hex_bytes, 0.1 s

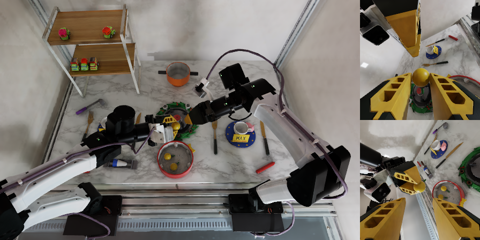R 41 574 335, -86 50 -13, 35 75 56, 46. L -14 599 323, 89 29 35, 13 57 -81, 29. Camera 850, 1 86 50, 100 -1 0

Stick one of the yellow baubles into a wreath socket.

804809821800800800821800800800800800800C22
